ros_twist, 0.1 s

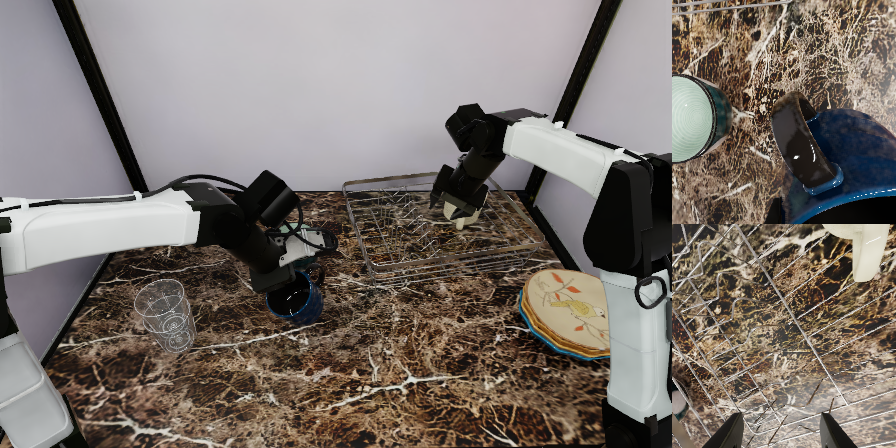R 462 -224 157, 29 19 -94, -38 -87 -30, 48. L 287 104 144, 35 -28 -89, -93 -25 -28, 6. Camera -179 20 667, 76 -1 -65, -1 -100 0

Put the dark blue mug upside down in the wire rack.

right_twist: {linear: {x: -0.074, y: 0.082, z: 0.065}, angular: {x: 0.43, y: 0.34, z: -0.01}}
right_gripper: {position: 0.048}
left_twist: {linear: {x: 0.010, y: -0.005, z: 0.040}, angular: {x: -0.19, y: -0.36, z: -0.24}}
left_gripper: {position: 0.000}
